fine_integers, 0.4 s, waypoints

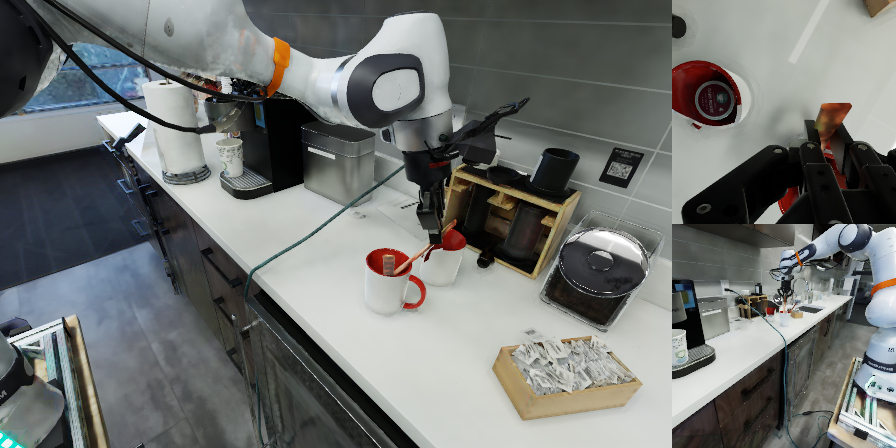R 683 -296 188, 13 -22 -97, -87 -49 -1, 16. Camera 226 -571 527, 53 65 -54, 78 -63 1
68326,-29553,18822,25837,-15136,3457,1617

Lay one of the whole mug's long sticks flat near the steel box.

69852,-32567,29170,25733,-15060,3524,45
